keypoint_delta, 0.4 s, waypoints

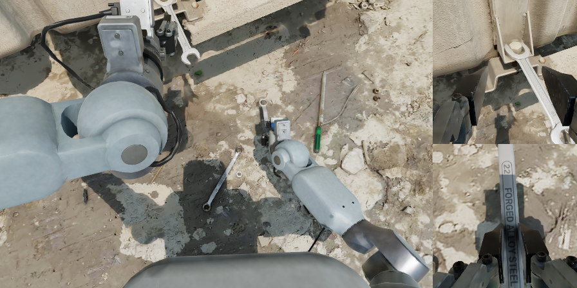R 189 1116 470, -5 82 57, 100 0 9, 14. L -113 460 416, -4 43 90, 100 0 4, 50. Camera 1185, 0 93 36, 100 0 0

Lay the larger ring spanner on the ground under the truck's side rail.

R479504600516500501488500498 L500500500504499500495499500
